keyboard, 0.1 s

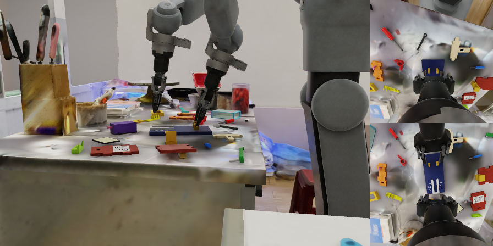R -95 157 1146, -13 99 1, -6 0 -100, 47. L 43 202 1145, -33 94 -2, 7 0 -100, 57. Camera 236, 0 18 98, 100 0 0

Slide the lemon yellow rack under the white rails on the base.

R> r4 w6 e4 l1 x18 L> d3 r12
